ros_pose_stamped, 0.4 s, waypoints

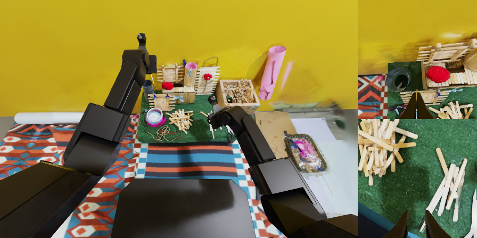R 554 -133 108, 37 28 -89, 51 -86 -5, 19. L 723 159 281, 66 -4 -75, -2 -100 4, 1. Base. Camera 220 23 692, 50 0 -86, 1 -100 0
right_pose: {position: {x: 0.5539, y: -0.1333, z: 0.1083}, orientation: {x: -0.939, y: -0.250, z: -0.221, w: 0.088}}
right_gripper: {position: 0.0190}
left_pose: {position: {x: 0.7229, y: 0.1591, z: 0.2810}, orientation: {x: 0.935, y: -0.002, z: 0.355, w: 0.022}}
left_gripper: {position: 0.0006}
base: {forward: 0.0000, left: 0.0000, turn_left: 0.000}

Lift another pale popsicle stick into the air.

right_pose: {position: {x: 0.5564, y: -0.1592, z: 0.0943}, orientation: {x: -0.969, y: -0.195, z: -0.146, w: 0.046}}
right_gripper: {position: 0.0201}
left_pose: {position: {x: 0.7434, y: 0.1813, z: 0.2777}, orientation: {x: 0.935, y: -0.007, z: 0.354, w: 0.003}}
left_gripper: {position: 0.0000}
base: {forward: 0.0000, left: 0.0000, turn_left: 0.001}
